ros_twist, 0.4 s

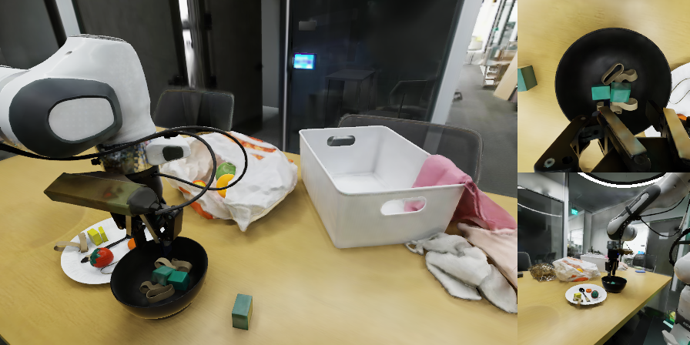R 405 0 102, 0 0 -100, -5 100 0, 51. Camera 114 -328 457, 82 33 -47, 36 -93 -2

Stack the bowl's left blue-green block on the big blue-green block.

twist: {linear: {x: -0.001, y: -0.002, z: -0.103}, angular: {x: 0.00, y: 0.00, z: -0.02}}
gripper: {position: 0.051}
